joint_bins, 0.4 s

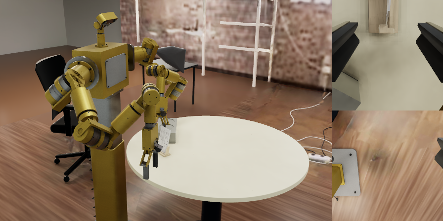R joints -48 40 86 -100 57 135 27, 429 -466 120, 0 0 -100, 1 -100 0, 91. L joints 25 94 -17 -101 -56 96 -77, 282 -3 79, 7 -34 -94, -55 -80 25, 56. Camera 942 -1676 890, -32 88 -34, 94 34 0

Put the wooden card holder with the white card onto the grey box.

128 128 128 128 128 128 128 255 130 127 129 128 130 126 129 159
